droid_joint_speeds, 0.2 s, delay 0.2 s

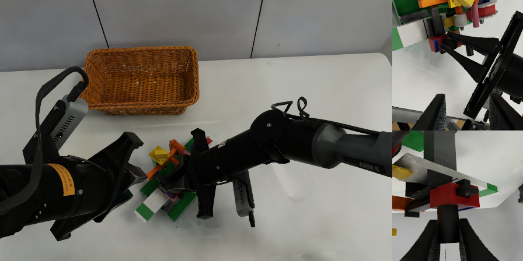R joints 40 97 -51 69 36 75, 221 37 130, 1 72 -69, -100 2 1, 14. L joints -50 60 -53 1 55 -90, 173 96 264, 36 -43 -83, 49 -67 56, 31. Camera -1 15 684, 52 -4 -85, -9 -100 0

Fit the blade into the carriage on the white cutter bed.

[0.00, -0.02, 0.01, 0.02, -0.03, 0.01, 0.71, 0.00, 0.00, 0.00, 0.00, 0.00, 0.00, 0.70]
